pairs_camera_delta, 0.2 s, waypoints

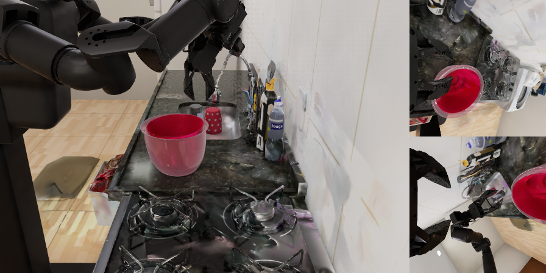R 41 -275 1140, -6 -4 100, -85 -53 -7, 80. L -16 -124 1292, 6 95 -31, -96 -3 -27, 41. Camera 747, 0 -91 -41

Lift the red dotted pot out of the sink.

R: position x=-4 y=+0 z=+3 rotation rx=+1.1 ry=-0.3 rz=+0.9 grip=-2 | L: position x=-3 y=-3 z=+16 rotation rx=-0.6 ry=-2.9 rz=-1.9 grip=+1
